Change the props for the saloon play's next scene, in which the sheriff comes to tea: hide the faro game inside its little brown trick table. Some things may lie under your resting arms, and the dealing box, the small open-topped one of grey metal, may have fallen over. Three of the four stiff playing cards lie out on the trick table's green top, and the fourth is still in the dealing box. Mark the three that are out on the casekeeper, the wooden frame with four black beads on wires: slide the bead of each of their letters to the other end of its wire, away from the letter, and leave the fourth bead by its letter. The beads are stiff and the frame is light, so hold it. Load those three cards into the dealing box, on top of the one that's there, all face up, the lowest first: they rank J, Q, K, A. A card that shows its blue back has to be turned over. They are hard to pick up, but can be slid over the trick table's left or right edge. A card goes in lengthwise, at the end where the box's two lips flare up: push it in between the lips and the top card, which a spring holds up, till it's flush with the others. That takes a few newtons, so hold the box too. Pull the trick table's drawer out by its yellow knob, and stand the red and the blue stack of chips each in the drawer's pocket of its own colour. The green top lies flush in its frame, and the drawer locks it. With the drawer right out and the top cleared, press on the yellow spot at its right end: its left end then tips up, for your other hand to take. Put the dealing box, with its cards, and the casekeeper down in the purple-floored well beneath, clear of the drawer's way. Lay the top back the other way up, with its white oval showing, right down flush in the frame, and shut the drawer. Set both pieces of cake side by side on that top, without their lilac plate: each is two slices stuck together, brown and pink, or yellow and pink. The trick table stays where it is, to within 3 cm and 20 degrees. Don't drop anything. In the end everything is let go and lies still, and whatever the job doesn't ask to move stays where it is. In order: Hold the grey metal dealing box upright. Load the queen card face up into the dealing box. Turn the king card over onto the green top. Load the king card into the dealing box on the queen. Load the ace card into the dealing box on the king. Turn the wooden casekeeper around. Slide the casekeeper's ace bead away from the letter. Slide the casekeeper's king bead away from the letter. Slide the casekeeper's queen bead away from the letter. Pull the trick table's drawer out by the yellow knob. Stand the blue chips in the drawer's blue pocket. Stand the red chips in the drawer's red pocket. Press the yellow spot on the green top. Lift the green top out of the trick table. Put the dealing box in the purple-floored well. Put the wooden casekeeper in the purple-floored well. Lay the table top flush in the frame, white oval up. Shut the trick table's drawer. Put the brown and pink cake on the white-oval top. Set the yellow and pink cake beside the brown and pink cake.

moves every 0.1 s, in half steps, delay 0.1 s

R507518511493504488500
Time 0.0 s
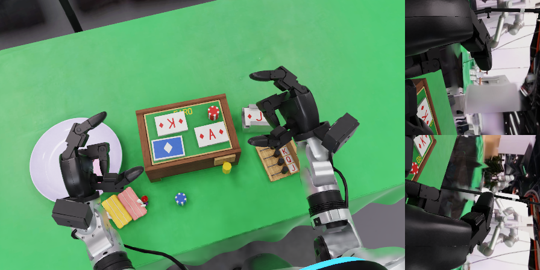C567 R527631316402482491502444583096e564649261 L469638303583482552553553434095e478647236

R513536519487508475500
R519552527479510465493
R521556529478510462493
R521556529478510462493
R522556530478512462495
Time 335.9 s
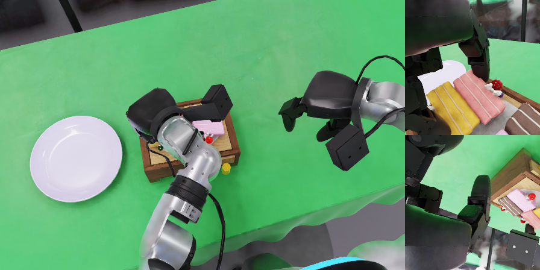C567 R554646313488599496404489527044e595608274 L487659324496599509547510412066e491632262

L501522496
L501516496
L501512496
L502510494497500497527
L502508494497500497527
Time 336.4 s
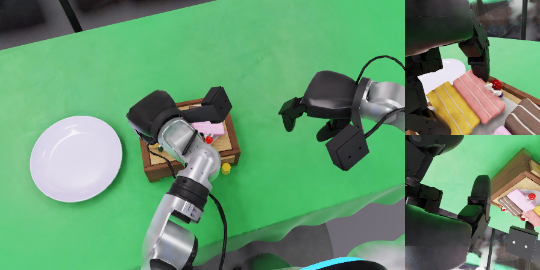C567 R554646313488599496404489527044e595608274 L487661324496600509547510412066e492632261

L501508496497500497518
L501506496497500497513
L501506496498500499509
L501504498498500499507
L500502500500500500506
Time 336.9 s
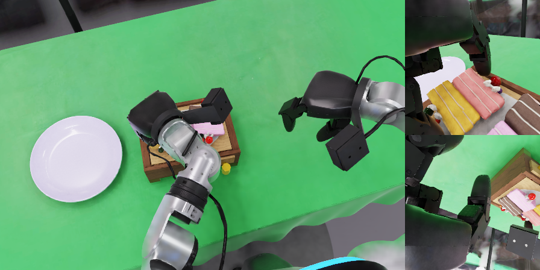C567 R554646313488599496404489527044e595608274 L487662323497600508547508412081e492633261

L500500500500500500505
hold
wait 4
L500476500
L498452499
L497430497
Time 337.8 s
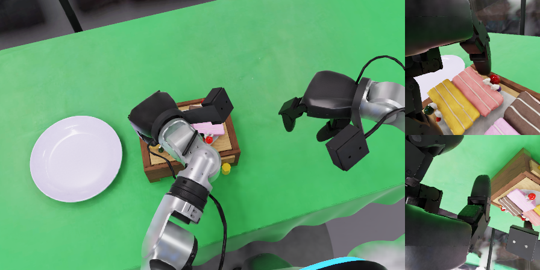C567 R554646313488599496404489527044e595608274 L488661323499600507546506411082e491632261

L494424492502502501500
L479442473503510497500
L466460454505516491500
L465472450505518489500
L469474449508520488496
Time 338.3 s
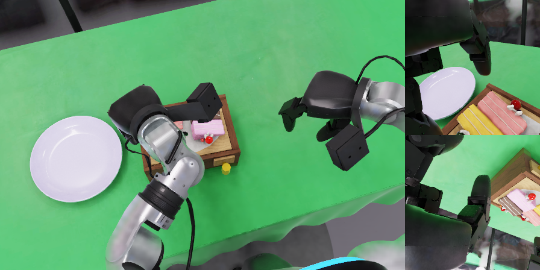C567 R554646313488599496404489527044e595608274 L481649317501600508542506410082e478631259

L462476447508520488500
L458476446507518485500
L457474448507520485495
L455474447507520485500
L453474448508518486500
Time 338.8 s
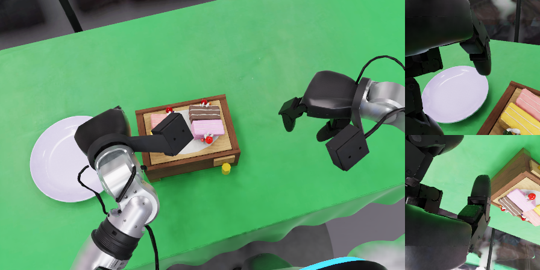C567 R554646313488599496404489527044e595608274 L472647305510599509530505405081e464634245

L454470451508516486494
L457472456510516486495
L459474463510514488500
L465476469509510490500
L474478482508506494500
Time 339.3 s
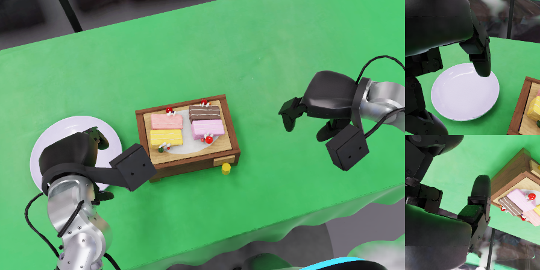C567 R554646313488599496404489527044e595608274 L463644294520598509518506402076e457634230

L476482482506504495500
L476486482505502497500
L474488482503502497500
L477488485
L477488487503500497500
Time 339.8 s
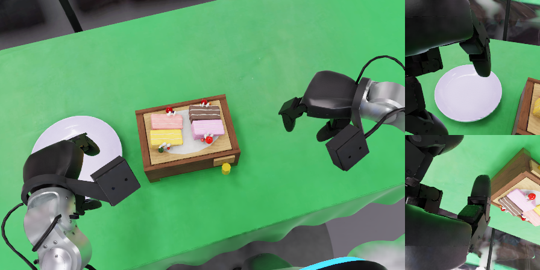C567 R554646313488599496404489527044e595608274 L459642290522597511513508401076e456633224

L477492485503500497500
L477492485
L479492487503500497500
L483492493
L487492496
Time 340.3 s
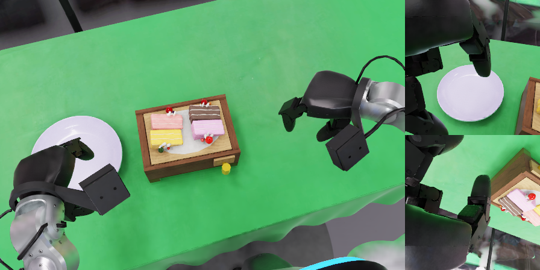C567 R554646313488599496404489527044e595608274 L457641288524596511511509401076e456632222

L487494496
L487494496
L487496496
L492496498
L494498498
